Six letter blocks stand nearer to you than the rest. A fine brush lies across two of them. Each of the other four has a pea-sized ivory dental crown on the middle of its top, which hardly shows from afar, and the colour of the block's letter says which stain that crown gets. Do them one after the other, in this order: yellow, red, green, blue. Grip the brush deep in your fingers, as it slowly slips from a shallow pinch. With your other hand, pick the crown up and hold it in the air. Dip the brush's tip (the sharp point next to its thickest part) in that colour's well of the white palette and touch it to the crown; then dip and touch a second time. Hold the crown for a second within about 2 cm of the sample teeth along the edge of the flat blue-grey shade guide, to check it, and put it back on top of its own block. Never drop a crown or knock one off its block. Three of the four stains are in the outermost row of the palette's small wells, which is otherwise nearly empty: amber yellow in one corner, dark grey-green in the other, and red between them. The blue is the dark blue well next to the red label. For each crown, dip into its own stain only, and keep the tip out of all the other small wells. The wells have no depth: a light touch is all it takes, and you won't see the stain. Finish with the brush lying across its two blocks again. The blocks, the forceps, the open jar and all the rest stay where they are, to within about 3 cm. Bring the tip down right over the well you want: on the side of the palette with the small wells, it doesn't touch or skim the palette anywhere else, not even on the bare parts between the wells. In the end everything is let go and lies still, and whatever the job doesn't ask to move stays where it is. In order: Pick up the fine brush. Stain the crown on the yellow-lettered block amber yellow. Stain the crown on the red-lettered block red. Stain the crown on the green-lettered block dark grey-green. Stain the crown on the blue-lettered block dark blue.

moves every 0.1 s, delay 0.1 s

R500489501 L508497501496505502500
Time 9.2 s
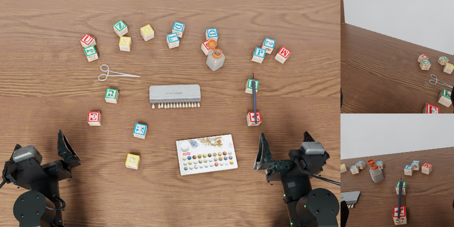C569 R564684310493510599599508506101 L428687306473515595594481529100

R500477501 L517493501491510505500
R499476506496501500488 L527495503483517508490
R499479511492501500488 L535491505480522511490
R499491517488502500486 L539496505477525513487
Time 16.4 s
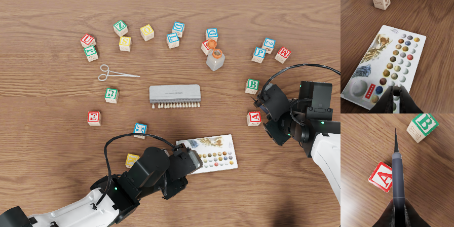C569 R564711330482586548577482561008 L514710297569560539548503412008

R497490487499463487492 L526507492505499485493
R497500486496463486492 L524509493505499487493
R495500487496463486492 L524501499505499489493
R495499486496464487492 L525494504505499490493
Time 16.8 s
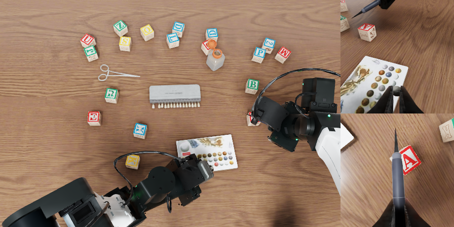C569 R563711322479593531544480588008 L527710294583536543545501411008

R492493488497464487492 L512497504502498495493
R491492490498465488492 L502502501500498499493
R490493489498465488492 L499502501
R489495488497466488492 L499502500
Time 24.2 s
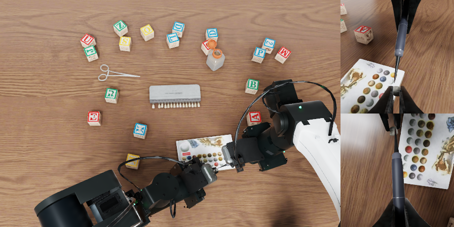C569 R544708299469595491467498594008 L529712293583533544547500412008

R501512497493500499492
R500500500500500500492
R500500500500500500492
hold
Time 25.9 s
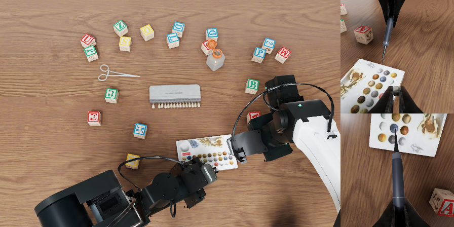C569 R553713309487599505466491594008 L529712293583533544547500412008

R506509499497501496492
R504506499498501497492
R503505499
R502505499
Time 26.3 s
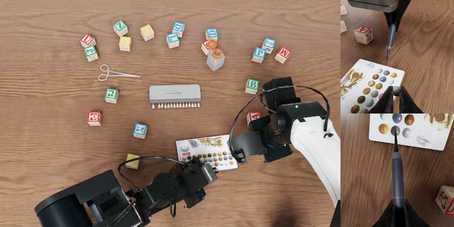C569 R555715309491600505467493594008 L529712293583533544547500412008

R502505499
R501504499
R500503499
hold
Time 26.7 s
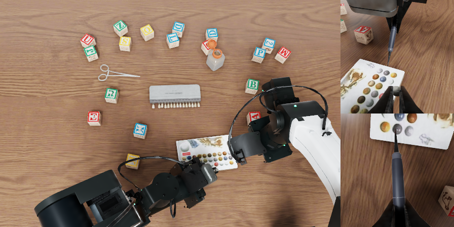C569 R555716308493600503467495594008 L529712293583533544547500412008

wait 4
R501503499498500500492
R501507497496500500492
R501508497496500500492
R501506497497499500492
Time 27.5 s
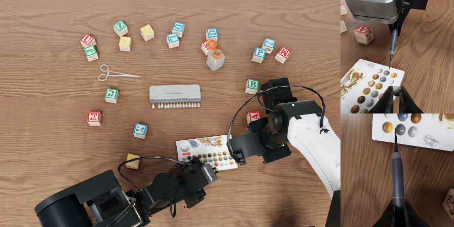C569 R555718308493600500467498594008 L529712293583533544547500412008

R501503498
hold
hold
hold
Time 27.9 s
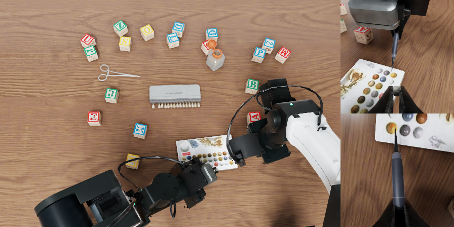C569 R556719307494600498467499594008 L529712293583533544547500412008

R500503499498500500492
R501505498
R501506498497500500492
R501506498497500500492
R501506497496500500492
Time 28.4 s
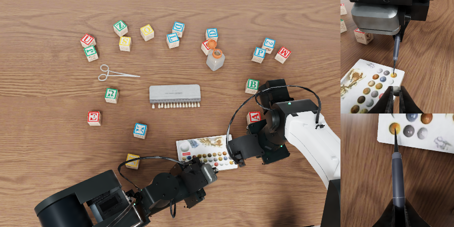C569 R556721306494600496467502594008 L529712293583533544547500412007

R500500500500500500492
hold
hold
hold
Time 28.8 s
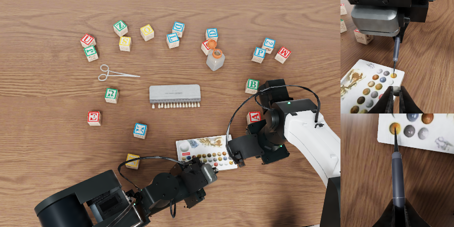C569 R555721306494600495467502594008 L529712293583533544547500412007

R500484505507500501492
R499469510515500502492
R496461511513500506492
R494461508507499510492
R487465499498498515492
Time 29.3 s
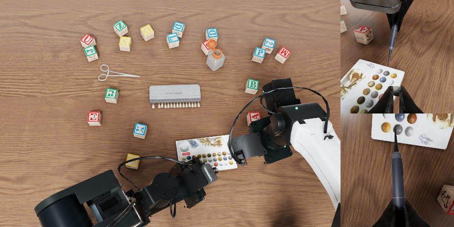C569 R555715308492600505467493594008 L529712293583533544547500412007

R481463496496498520492
R472464492497496522492
R465466490499495523492
R468479490504497518492
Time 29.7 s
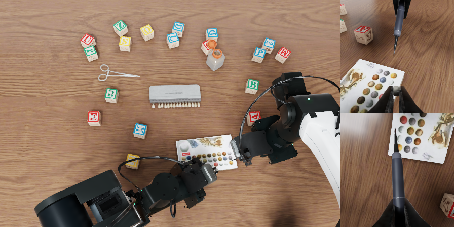C569 R551706303477597494466498594008 L529712293583533544547500412007

R473490493508500513492
R484503493503501506492
R495511492495502500492
R499508497495502499492
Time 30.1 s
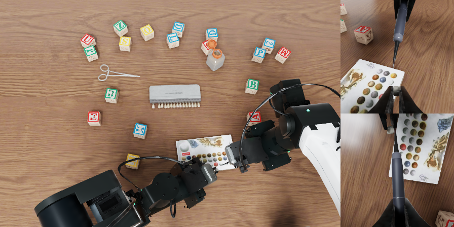C569 R545705300468595496465491593008 L529712293583533544547500412007

R499505499497502500492
R498501500
R498500500
R498499500
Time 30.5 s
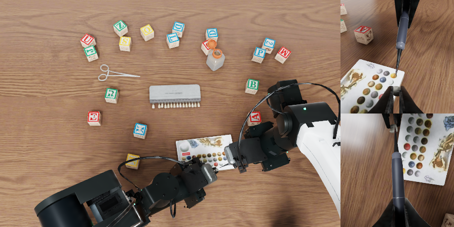C569 R545707299468595494465494594008 L529712293583533544547500412007

R498499500
R498499500
R498499500
R498499500
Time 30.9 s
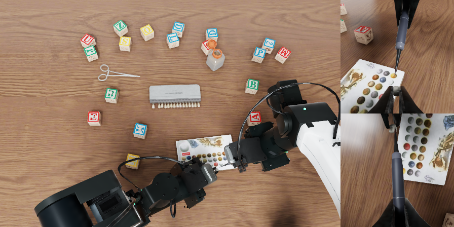C569 R545707299468595494467495594008 L529712293583533544547500412007

hold
hold
R498502499498499500492
R498505499497499500492
R498506499497499500492
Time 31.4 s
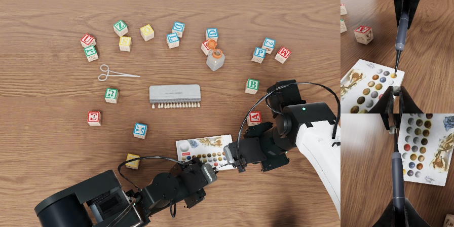C569 R545707299468595493466496594008 L529712293583533544547500412007

R499507499496499500492
R499508499496499500492
R499508499496500500492
R500507499496499500492
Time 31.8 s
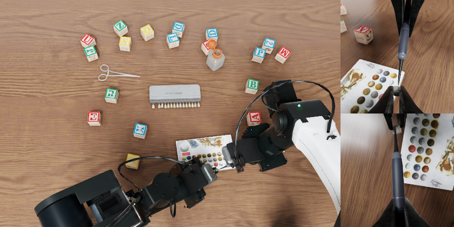C569 R545710299469594488466500594008 L529712293583533544547500412007

R500507499496500500492
R500508498496500500492
R500500500500500500492
R500500500
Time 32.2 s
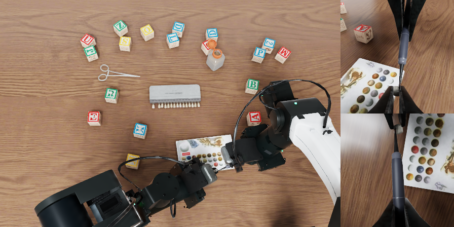C569 R544712298469594485466503594008 L529712293583533544547500412007

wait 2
R500488503507500501492
R499475506513500502492
R505478509510500501492 L501485511501501500493
R512486511503500500492 L501474521502502500493
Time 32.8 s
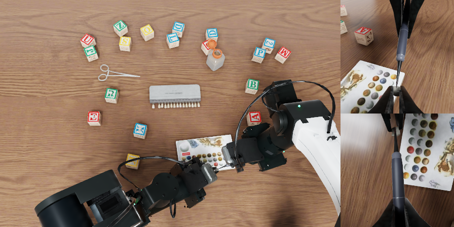C569 R544709299468594490466499594008 L529711293584532545547501412007

R516497520502500498492 L493470533501501503493
R519501531507499496492 L483476540499501507493
R507503523511499489492 L473487542495501513493
R497504513513500483492 L471489543494502514493
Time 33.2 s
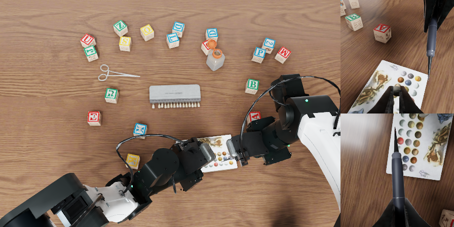C569 R547708304469595495467494594008 L524709305577545545551500414007

R494513504507501480492 L471497544492503516493
R498522500502504479492 L470508546489503518493
R506522503500506484492 L466509551489501520493
R509521502499506489492 L462510555490500522493
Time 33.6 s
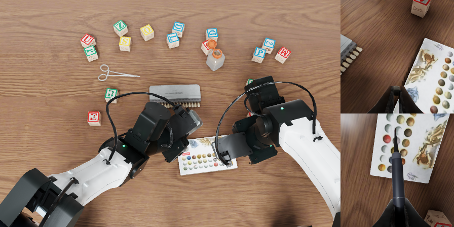C569 R543711306482598503463491592008 L514710319564565540554499416007

R510512501500504493492 L464506553493500520493
R507506501500502495492 L467505551494501518493
R506504500500501497492 L474512538496501515493
R505503501 L479518529497501512493
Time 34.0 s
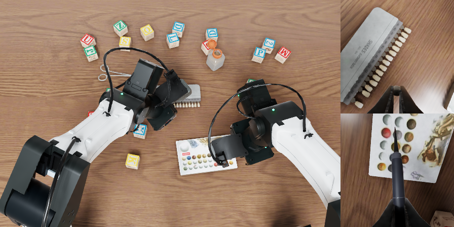C569 R544716307489599502466494594008 L501713337544585530557499418007

R505503500 L484527511498502508493
R505502501 L487534501498501505493
R504502500 L493527494497501503493
R503502500 L496524485494500502493
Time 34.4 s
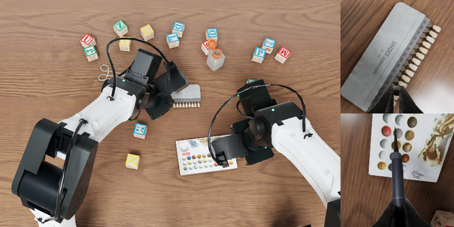C569 R544716307490599503466494594008 L499717344539587531556504417007

R502501500 L497519486494500502493
L495516488494500502493
L495515489494500502493
L495515489494500502493
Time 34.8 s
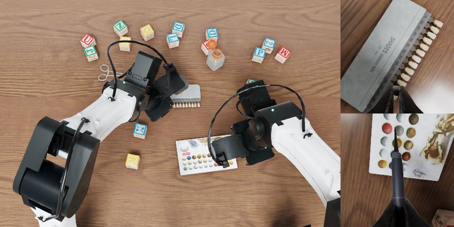C569 R545716307492600502466495594008 L499719343539587531556504417007

L495515489494500502493
L495515489494500502493
L496513490495500502493
L497509492497500501493
L498505495
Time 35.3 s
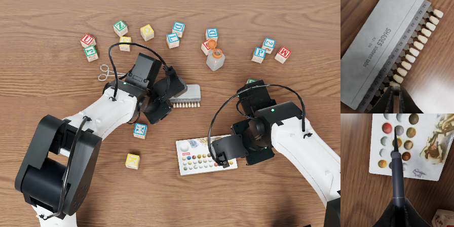C569 R545716307492600502466495594008 L498722341537589527556502417007

L500502498
hold
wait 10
L498483496501500499493
L496467491
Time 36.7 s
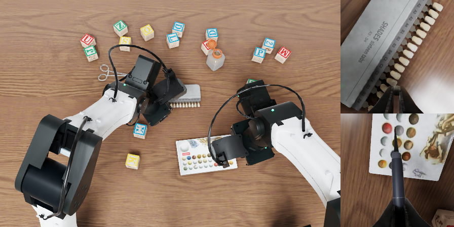C569 R545716307492600502466495594008 L498723340537589526556501417007

L488458477501501502493
L483451469503503504493
L475462456500501509493
L469477448496500513493
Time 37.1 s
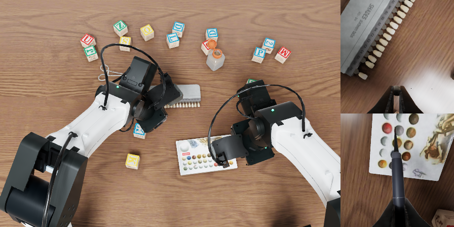C569 R545716307492600502466495594008 L493715330533592521556498417007

L464488443494499517493
L462490445494499518493
L467491455497499516493
L472492465499499514493
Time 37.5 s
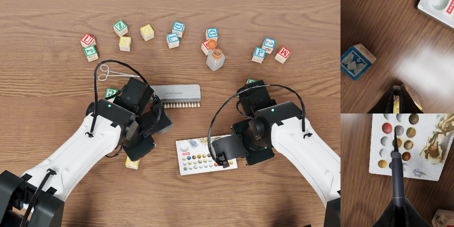C569 R545716307492600502466495594008 L483712309517598507555497416007

L483497484503499509493
L491501499506499504493
L494511503503499503493
L493519499499499504493
